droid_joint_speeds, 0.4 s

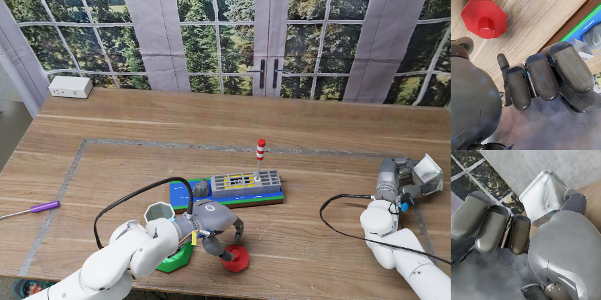R joints -35 -47 -44 -70 -140 -1 41, 619 -572 88, 23 -95 21, -97 -24 0, 64, tips -66 -127 233, -68 -207 233, -27 -144 133, -6 -146 124, 10 -148 125. L joints 45 47 48 -132 47 20 -33, 391 -35 81, -10 -22 -97, 96 -27 -4, 38, tips -65 140 224, -64 189 224, -29 150 123, -9 152 120, 9 156 115. Camera 20 -27 878, 65 1 -76, 2 -100 0

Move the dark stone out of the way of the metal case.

[-0.05, 0.05, -0.02, -0.13, 0.00, 0.04, 0.15, 0.40, 0.000, 0.000, 0.000, 0.000, 0.000, 0.000, 0.000, 0.000, 0.000, 0.000, 0.000, 0.000, 0.000, 0.000, 0.000, -0.57, -0.22, -0.05, 0.39, -0.07, 0.05, -0.58, 0.42, -0.010, -0.017, 0.002, -0.010, 0.022, 0.002, 0.000, 0.000, 0.000, 0.000, 0.000, 0.000, 0.000, 0.000, 0.000]
